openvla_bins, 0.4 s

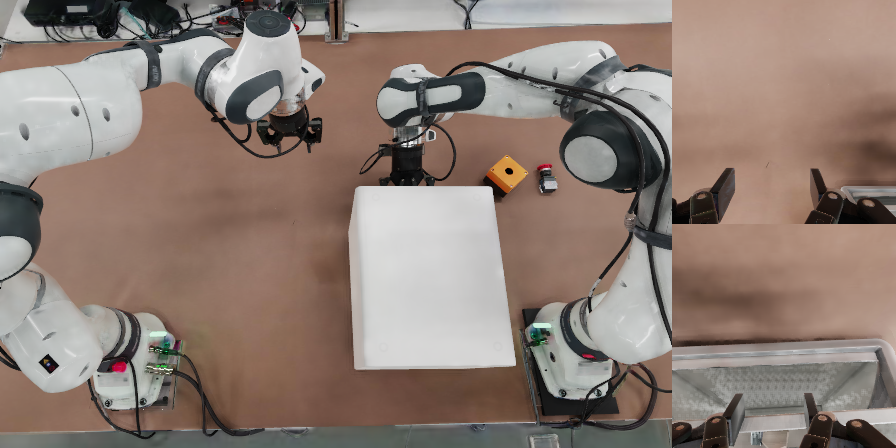R 183 -29 1027, 5 95 31, 100 -5 -1, 50. L -96 -176 933, 1 36 93, 100 -3 0, 62. Camera 1038, -2 -36 -93

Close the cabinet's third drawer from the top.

129 136 125 128 127 128 151 128 128 128 128 128 128 186
